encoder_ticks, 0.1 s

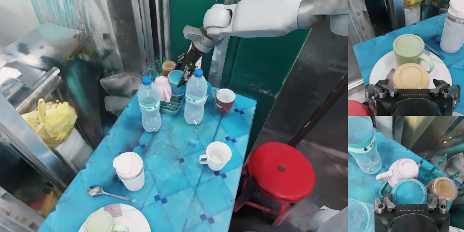R joints 13 54 -74 48 49 -22 -42, 702 -279 142, 35 31 -88, 82 -56 13, 76. L joints 95 -31 -9 -117 -60 17 -31, 388 281 63, 69 -8 -72, -14 -99 -2, 102. Camera 209 239 780, 44 -45 -78, -71 -70 0
2192,2664,1200,2591,2611,1795,1575,76,3126,1691,1941,717,1370,2243,1697,102

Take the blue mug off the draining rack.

2204,2657,1201,2605,2609,1784,1570,35,3156,1711,1920,690,1352,2238,1686,102
